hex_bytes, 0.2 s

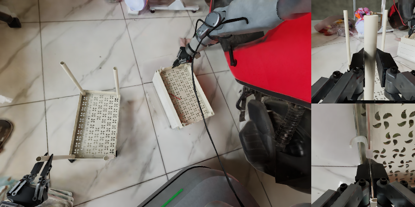R 224 644 444, -36 92 -14, 37 0 -93, 3. L -225 508 -11, 26 0 97, 97 -1 -26, 14. Camera 772, 18 93 33, 98 -19 0

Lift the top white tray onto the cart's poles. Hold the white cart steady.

74F807697800800800FFF800800800800800800FFF
